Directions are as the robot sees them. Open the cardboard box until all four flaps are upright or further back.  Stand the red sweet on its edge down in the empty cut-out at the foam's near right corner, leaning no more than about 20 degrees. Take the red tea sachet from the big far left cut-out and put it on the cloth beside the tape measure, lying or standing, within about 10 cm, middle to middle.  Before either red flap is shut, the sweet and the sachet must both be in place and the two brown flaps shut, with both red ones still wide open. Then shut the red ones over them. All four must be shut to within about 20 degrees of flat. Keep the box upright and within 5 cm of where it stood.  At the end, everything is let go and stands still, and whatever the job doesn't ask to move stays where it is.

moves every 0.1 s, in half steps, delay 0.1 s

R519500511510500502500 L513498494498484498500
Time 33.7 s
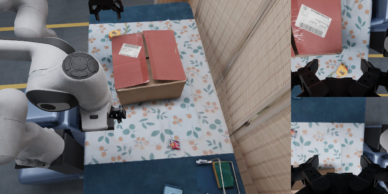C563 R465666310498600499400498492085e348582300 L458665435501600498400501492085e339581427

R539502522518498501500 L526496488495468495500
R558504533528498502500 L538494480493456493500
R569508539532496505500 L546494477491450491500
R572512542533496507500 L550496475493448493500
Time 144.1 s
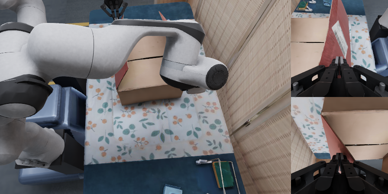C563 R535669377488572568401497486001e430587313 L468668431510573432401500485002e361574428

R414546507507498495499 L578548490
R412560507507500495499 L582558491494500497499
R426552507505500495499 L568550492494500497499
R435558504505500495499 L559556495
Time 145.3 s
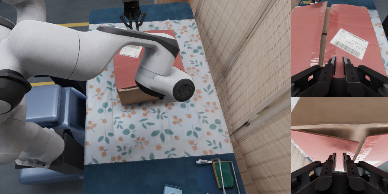C563 R518681375489571569401499486018e420582311 L487682433510572432401500485018e387574435

R490410420502498500540 L478394574496500499540
R490438444502498502540 L480424552496500501540
R488466470502498502540 L484452526496500501540
R487490494502496502538 L485478506495500503539
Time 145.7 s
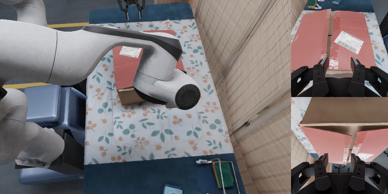C563 R519669365491571570401501487052e414579308 L486670443512572432401501484051e382574435

R487504504501496504529 L486490496495502503530
R487508504499496504521 L486492496495502503522
R487508504499496504512 L488492496495502503514
R489506504 L488492498498502502505
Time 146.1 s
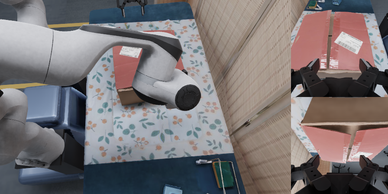C563 R519667364491571570401501487083e414578308 L486668443512572431401501484082e382574435

R489506504 L488492498
R489506504 L488492498
R489506504 L488492498
R489506504 L490492498
R491506505 L490492498
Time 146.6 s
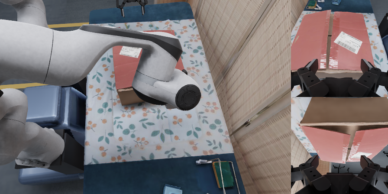C563 R518668364490571570401500486085e414578308 L486669443511572431401501485085e382574435

R495504503 L492492499
R498504502 L492492499
L494492499
L494492501
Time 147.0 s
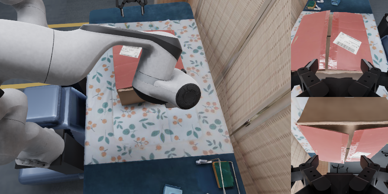C563 R517668365489571570401499485085e414578308 L485668443511571431401500485085e382574435

L496494499
L496494499
L496496499
L496496499
L496496499
L496496499
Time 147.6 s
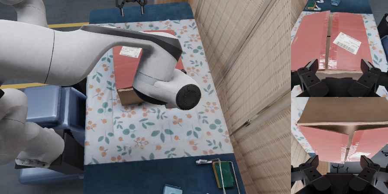C563 R517668364489571570401499485085e414578308 L485668443511571431401500485085e382574435

L496496499
L496496499
L498496500
hold
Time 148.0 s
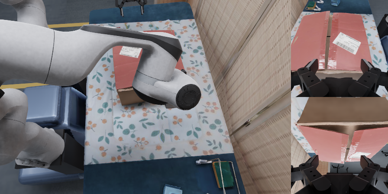C563 R517668365489571570401499485085e414578308 L485668443511571430401500485085e381574435

hold
hold
hold
hold
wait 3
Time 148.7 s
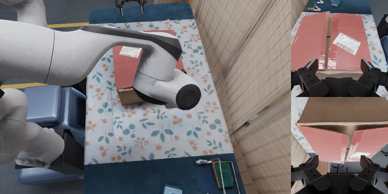C563 R517668365489571570401499485085e414578308 L485667443511571430401500485085e381573435

hold
hold
hold
hold
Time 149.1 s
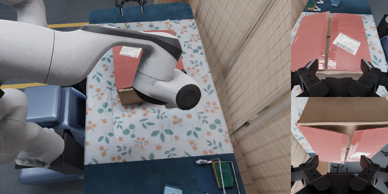C563 R517668365489571570401499485085e414578308 L485667443511571430401500485085e381573435

hold
hold
hold
hold
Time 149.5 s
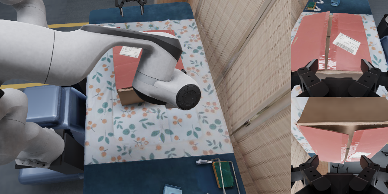C563 R517668365489571570401499485085e414578308 L485667443511571430401500485085e381573435

done
